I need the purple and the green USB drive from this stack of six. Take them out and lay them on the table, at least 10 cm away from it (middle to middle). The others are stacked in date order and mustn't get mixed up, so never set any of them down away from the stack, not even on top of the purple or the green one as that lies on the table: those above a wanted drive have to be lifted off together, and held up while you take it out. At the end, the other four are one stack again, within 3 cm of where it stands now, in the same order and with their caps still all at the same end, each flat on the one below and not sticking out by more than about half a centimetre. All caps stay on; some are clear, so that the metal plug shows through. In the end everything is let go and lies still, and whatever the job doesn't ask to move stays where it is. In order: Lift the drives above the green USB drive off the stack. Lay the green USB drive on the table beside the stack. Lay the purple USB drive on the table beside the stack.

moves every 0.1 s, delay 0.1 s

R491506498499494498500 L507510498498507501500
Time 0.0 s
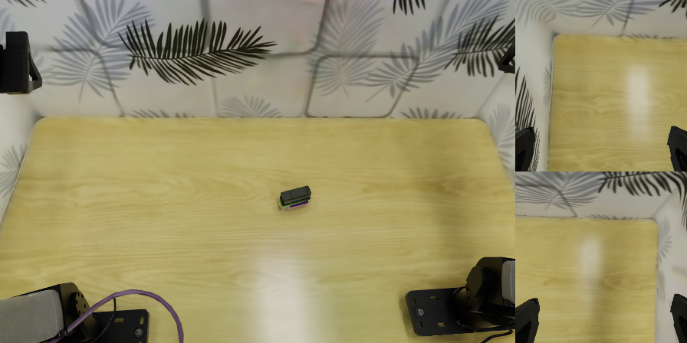C561 R601591341497588547600498509090 L424592326496589545600501508090

R483512495497487497500 L514520496496513503500
R474517493496481495493 L521530493494520505491
R470517492497477493493 L524531492494524506491
R468516492498475493492 L524529492495526507489
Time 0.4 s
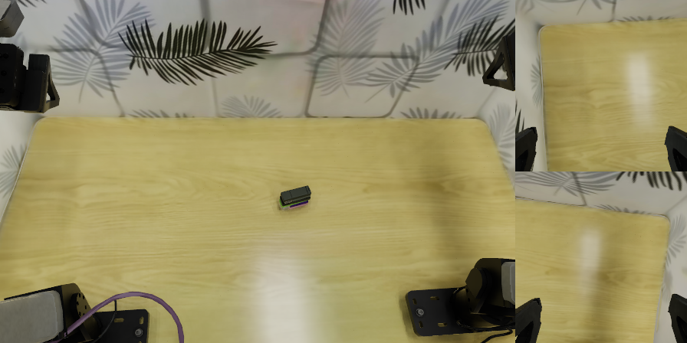C561 R594597339493591540597497525083 L430602324501593537600502493082

R469516493499475493500 L523529493495526507494
R471516495500475493494 L524530494495527507491
R471516495500475493500 L523531493495527507494
R470516495499475493494 L523531493495527506492
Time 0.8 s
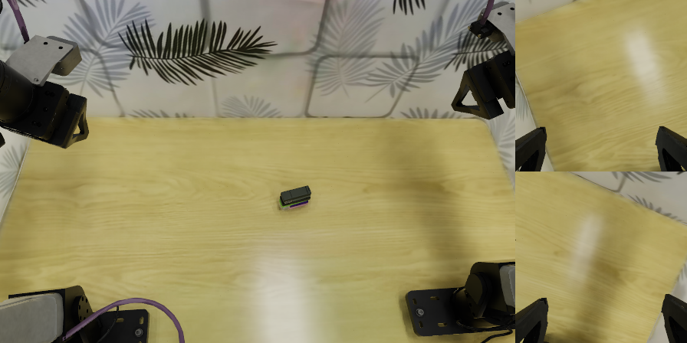C561 R584604335489594533587493550076 L438613322505596528594506466071

R470516495499475493500 L523531493495526506494
R470518495499475493494 L523531494495526506491
R470520495498475493495 L523533494494526506494
R470522496497475492494 L522535494493526506492
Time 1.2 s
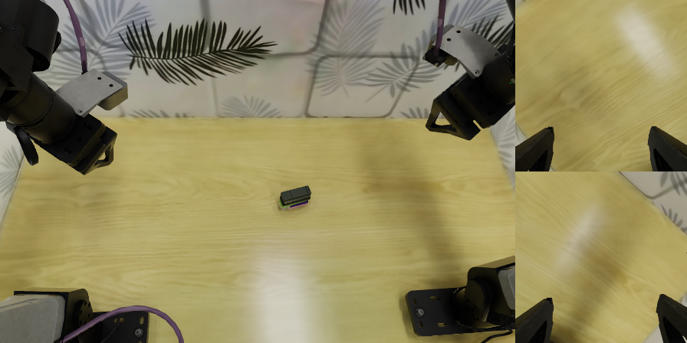C561 R574610332487595527570490571068 L446623319506598521581507441061

R469521496497475493500 L522537493493526506494
R469522496497475493494 L522536493493527506492
R470522495497475493495 L522536493493527506494
R470522495497475493493 L522536493493526506492
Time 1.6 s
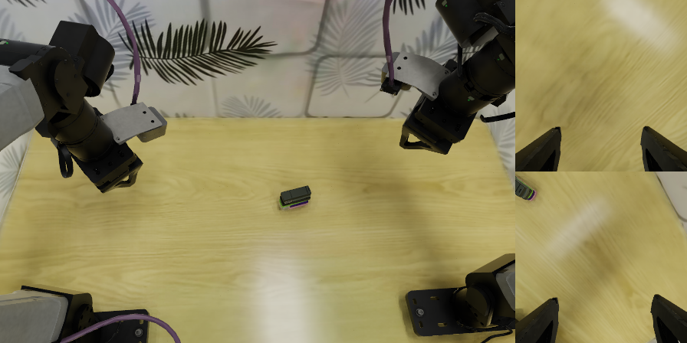C561 R564617329488597518548490587061 L454635317505599511561505421051

R470522494497475493500 L522536493492526506494
R469522494497475493494 L522535492492525506492
R469522493496475493500 L521534492492525506494
R470522493496475493494 L513523493495517504500
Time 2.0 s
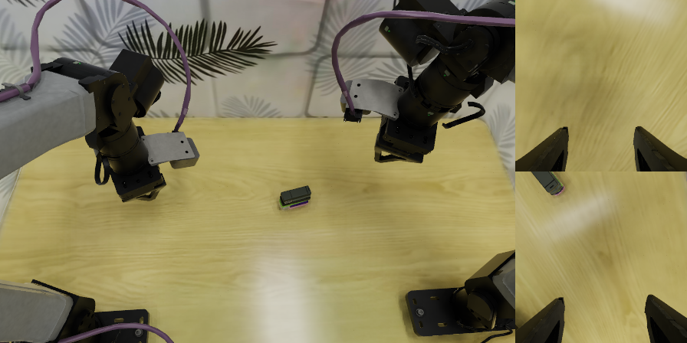C561 R554624326491599511523492597053 L462647316501600502538502408041

R470521493496475494500 L505512495497510502500
R469519494497474494494 L499503497499505501500
R467518495497474495500 L498502496498503501500
R465517495497474495494 L498502494497502501500
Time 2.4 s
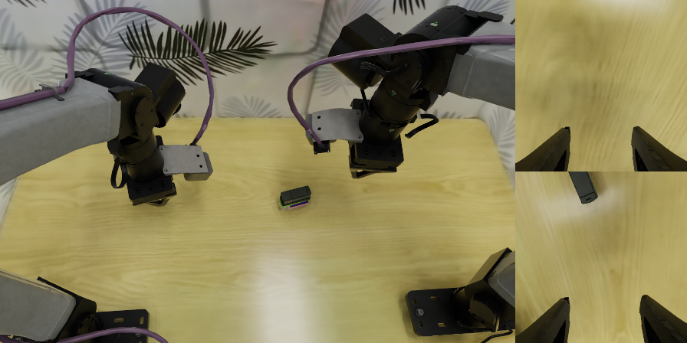C561 R546631323496600503500497600046 L464649316500600502531502405041

R467516496497475496500 L497502493497501501500
R476510497498481497500 L497501493497501501500
R481509498499488498500 L498501493497501501500
R483508499500492499500 L498501495
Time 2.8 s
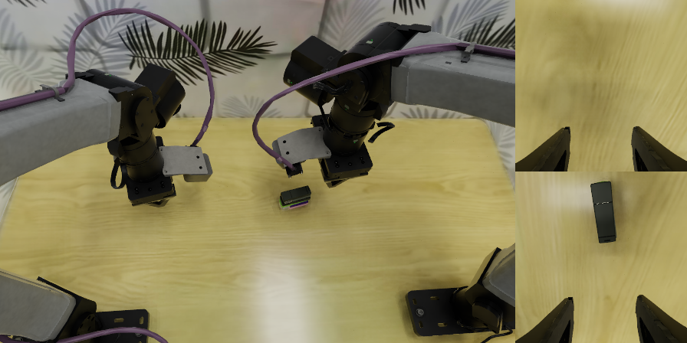C561 R537637321500600500478500598042 L464650316499600501530501405041

R483509499500494499500 L499500497
R484509499500495499500 L499500498
R486507500500497500500
R488505501
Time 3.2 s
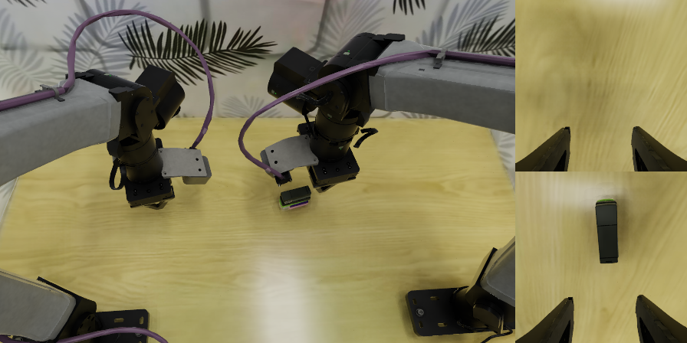C561 R532641321501600499473501596042 L464650314499600500529500404041

R489504501500498500500
R489504500
R489505499500497499500
R490504499
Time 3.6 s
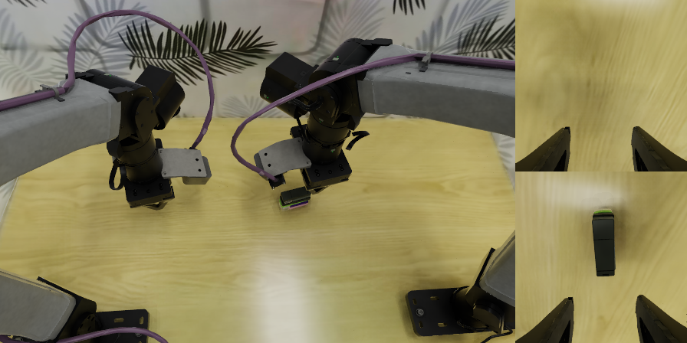C561 R530643321501600499472501596042 L464650314499600499529500404041

R492502499
R494500500
R496499500
R496499500
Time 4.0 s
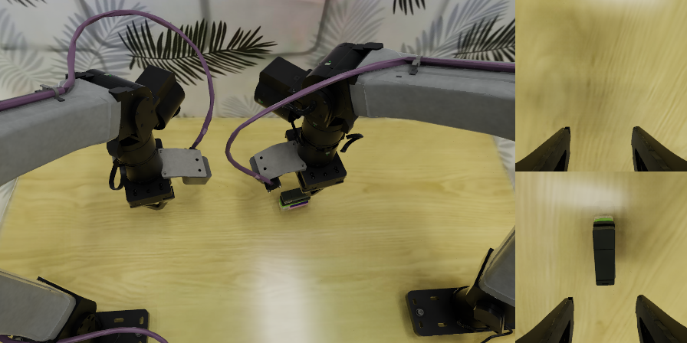C561 R529644320501600499471501596042 L464650314499600499529500404041

R496499500
R498499499
hold
R502500498
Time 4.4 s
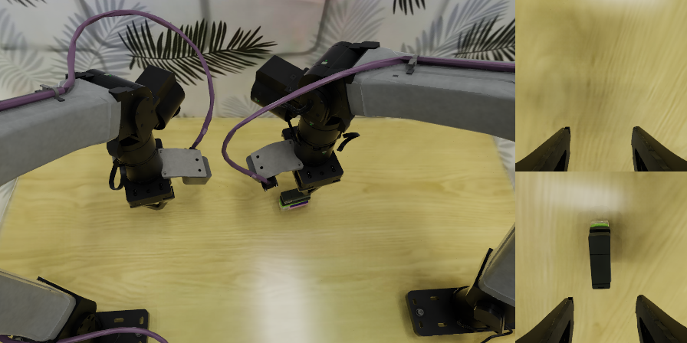C561 R527644321501600500470500595042 L464650314499600499529500404041

R502500498
R502500498
hold
hold
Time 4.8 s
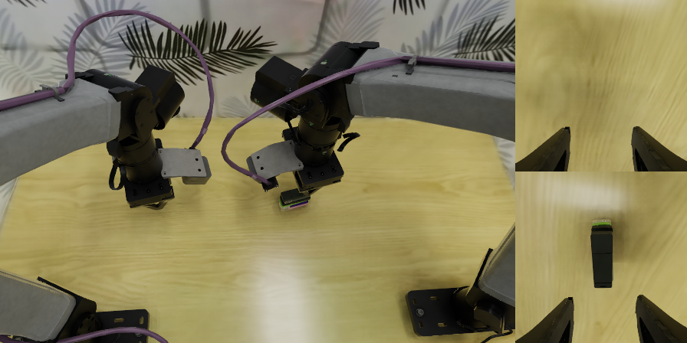C561 R528644320502600499470501595042 L464650314499600499529500404041

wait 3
R497512500
R495521499
R495523499
R497525499500500500495
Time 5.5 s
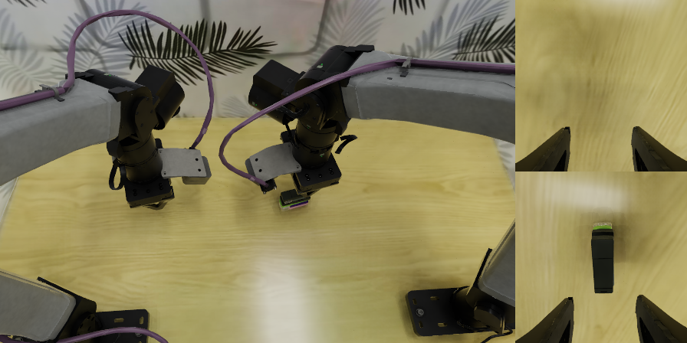C561 R527647320502600499470502595042 L464650314499600499529500404041

R498523501500500501495
R498521501
R498517501
R498515501
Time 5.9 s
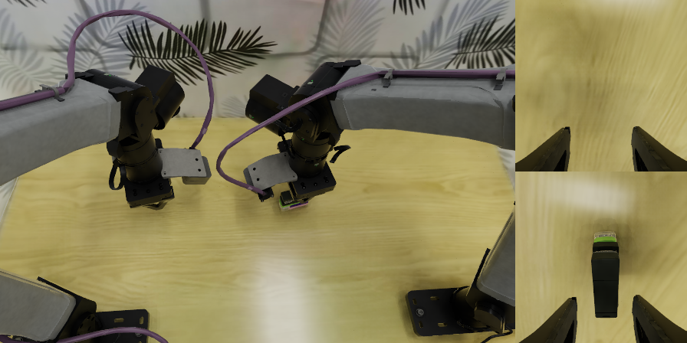C561 R527652320503600499470502595037 L464650314499600499529500404041

R499514501
R500515500
R501515499
R501515499
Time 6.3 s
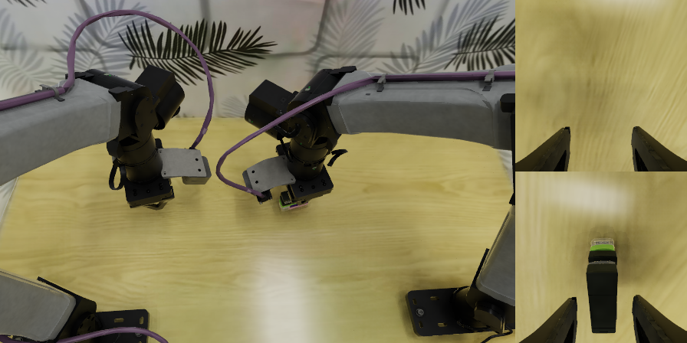C561 R526655320502600499470502595037 L464650314499600499529500404041

R501514499
R501511499
R500509499
R501507499
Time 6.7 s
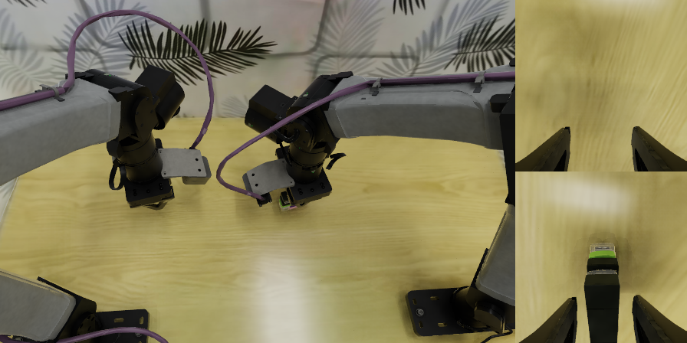C561 R526657320502600499470501595037 L464650314499600499529500404041

R501507499
R502506498
R502506498
R502505498
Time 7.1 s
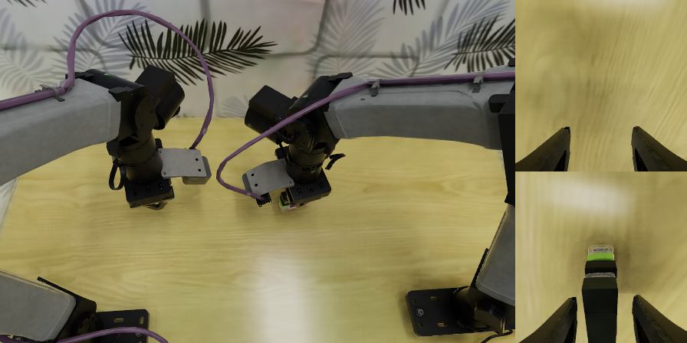C561 R526658320502600499470501595037 L464650314499600499529500404041

R501503499
hold
hold
hold
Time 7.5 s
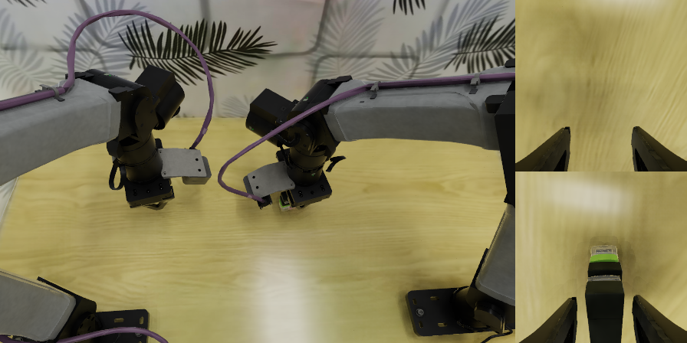C561 R527659320502600499470501595037 L464650314499600499529500404041

hold
R500500500500500500472
R500500500500500500472
R500500500500500500486
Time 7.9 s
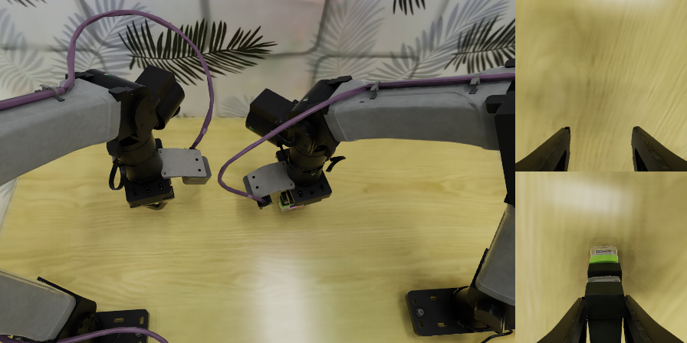C561 R527659320502600499470501595018 L464650314499600499529500404041

R500500500500500500492
R500500500500500500492
R500500500500500500492
R500490500
R500480500
R510473501
R518467503
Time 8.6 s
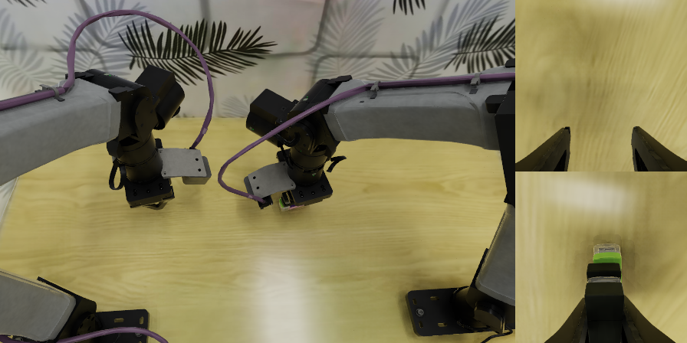C561 R527658319503600498470503595018 L464650314499600499529500404041

R529469503 L515500501
R538475504 L530500502
R545484502 L543499504
R535489500 L539497506
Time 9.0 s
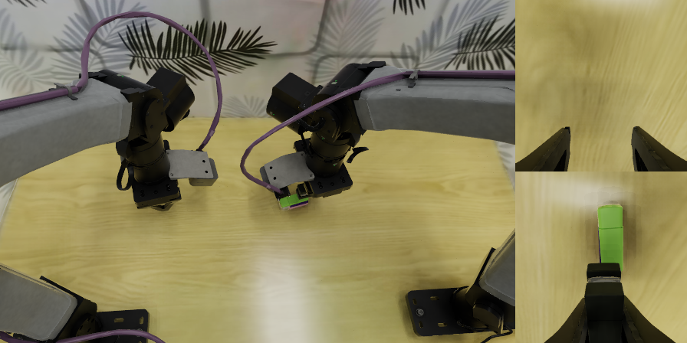C561 R537651321502600499471502596018 L470651314498600498527498404041

R532490501 L538496506502496499500
R533489502501497501490 L539497505501495499500
R540489503 L544497505501496500500
R532489504502498502490 L537497503501497500500
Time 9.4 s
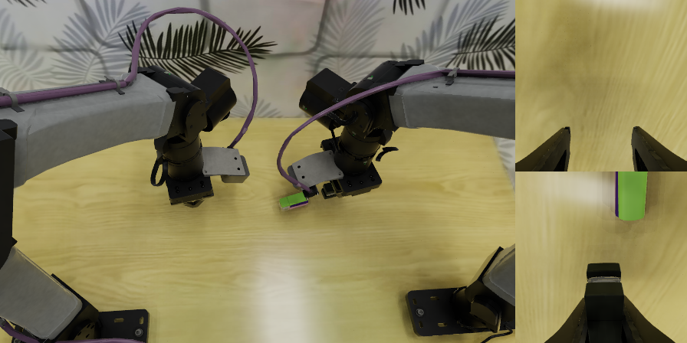C561 R548651321502600497472503596018 L483651317499600499527500404041

R531489502502497501490 L536497502500496500500
R533490501501497501490 L536497501500496500500
R539490502501497501490 L543498502500497501500
R533491501 L535498500
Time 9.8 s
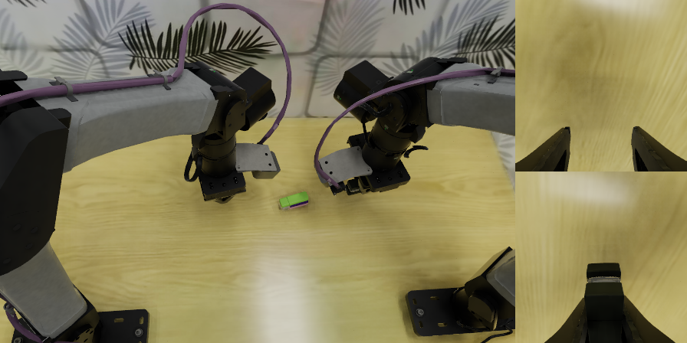C561 R559649323501600498472502596018 L495651319499600500528500404041

R532491500501496500490 L535498500
R534492499500496500490 L535498500499497501500
R539491499500497500490 L540498501499497501500
R533491499500497500490 L534498498
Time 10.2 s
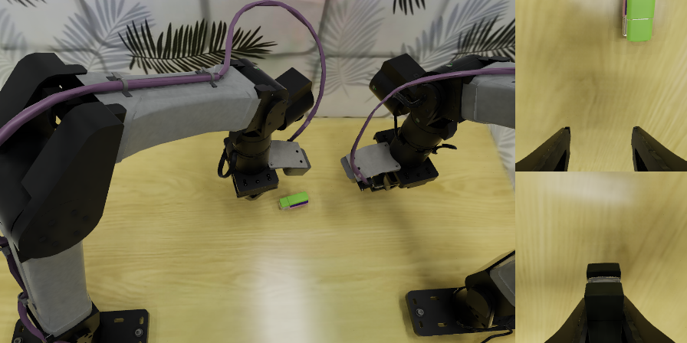C561 R568649324501600498472502596018 L506651321500600500529500404041

R527492497500495500490 L528498496
R523493497500495500490 L522498496499498502500
R523494496500496500490 L521498497
R520493497500497500490 L519499496
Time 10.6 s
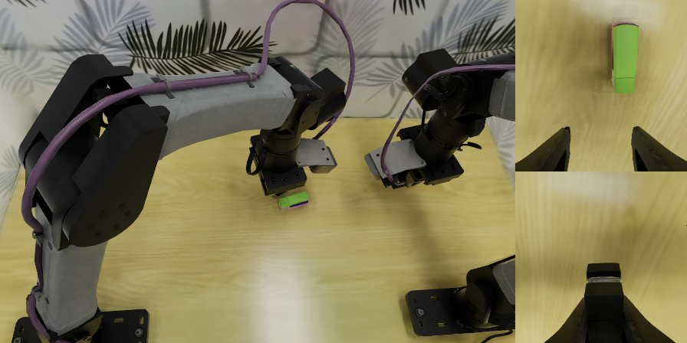C561 R577648325500600498472502596018 L516651322500600500529500404041

R516493496500497500490 L515499496
R513494496 L512500496
R511494496 L510499496
R511494496 L510499496
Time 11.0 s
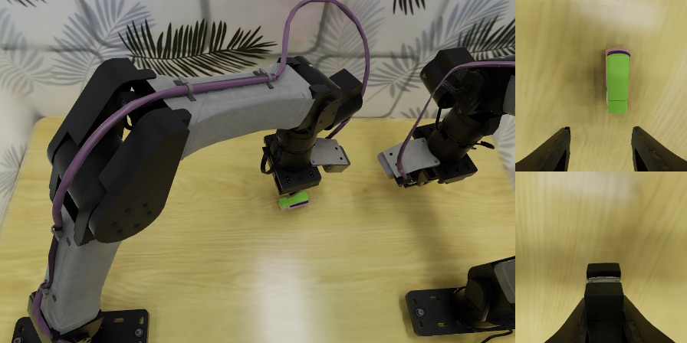C561 R581647326500600499471501596018 L521651322500600500530500405041

R511494496 L510499496
R511494496 L510500496
R508494495 L508500496
R505494495 L505500496
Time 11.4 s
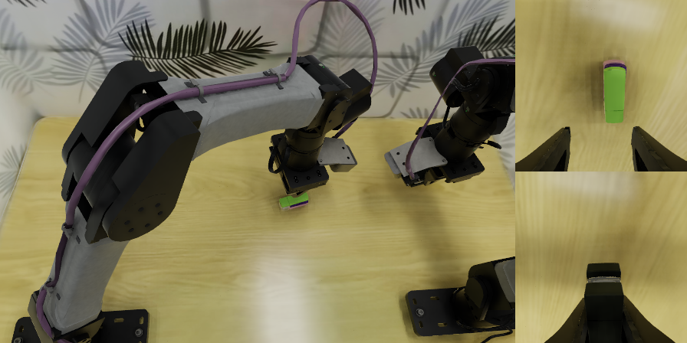C561 R584647326500600499470501595018 L524650322500600500530500405041

R503495495 L503500496
R503495495 L502499496
R503495495 L502499496
R503495495 L502500497
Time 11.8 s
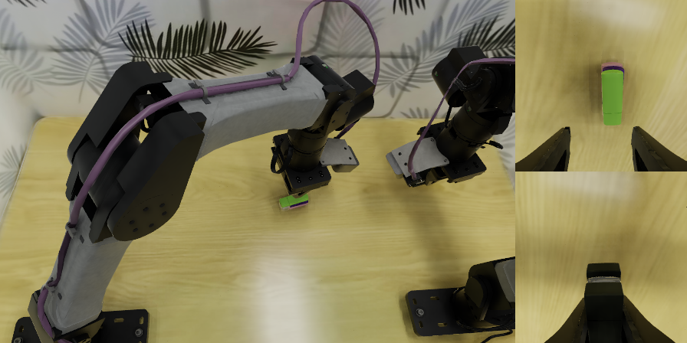C561 R585647326500600499469501595018 L525650322499600500530500405041

R502495496
R502497497
R501499498
hold
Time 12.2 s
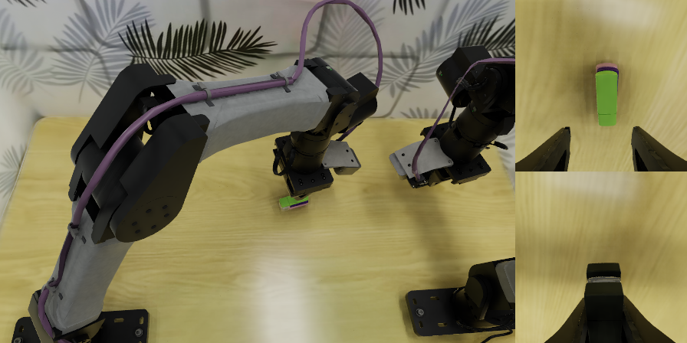C561 R585646325500600498469502595018 L525651321499600499530499405041

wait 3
L501508499501499500500
L502514498
L503519496500498500500
L501521495
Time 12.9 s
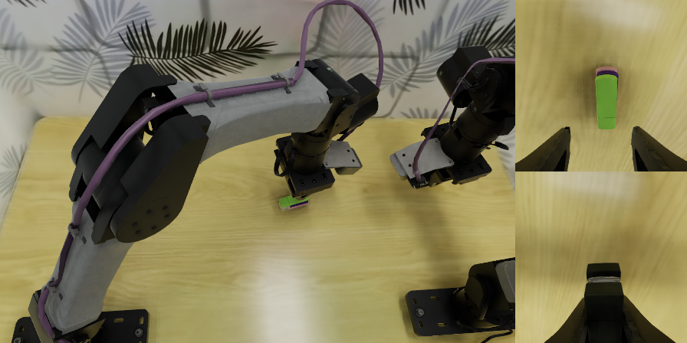C561 R585646324500600498469502595018 L526652321500600500531500405041

L500520497500498501493
L499517498500499501493
L499516499
L499516498
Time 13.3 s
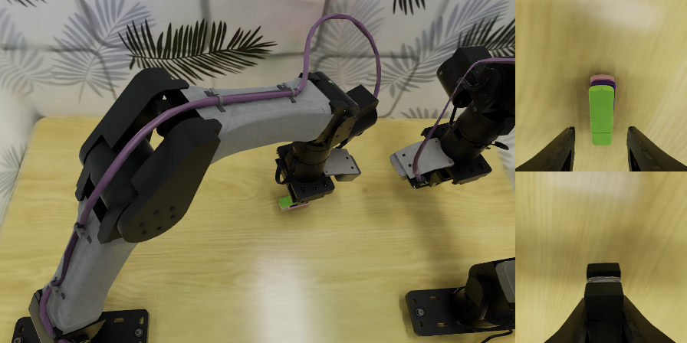C561 R585646324500600498469502595018 L527656320499600499532500405035

L498516497
L498516497
L498512498
L498510498
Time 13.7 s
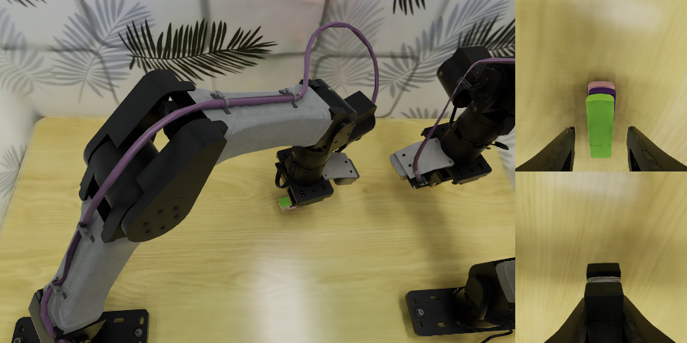C561 R585646324500600498469502595018 L527659320499600499532500405035

L498507498
L497507498
L497507497
L496507497
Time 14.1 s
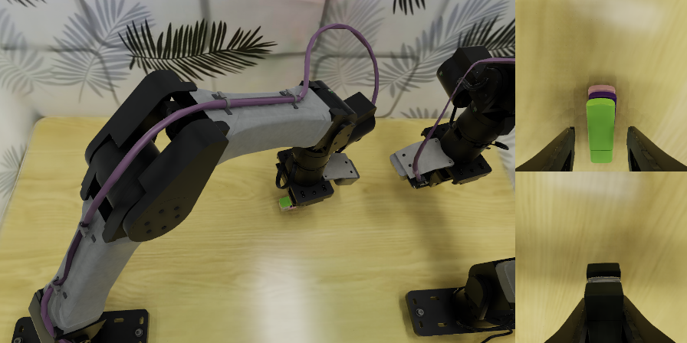C561 R585646324500600498469502595018 L527660320499600499532500405035

L497505498
L499503499
hold
hold
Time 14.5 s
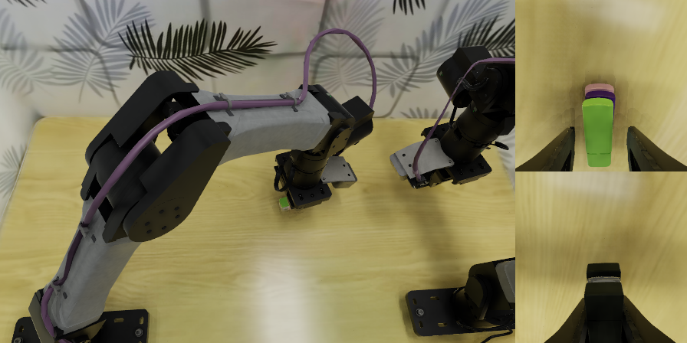C561 R585646324500600498469502595018 L526661319499600499532499405035

hold
hold
hold
L499500500500499500477
L499500500500499500477
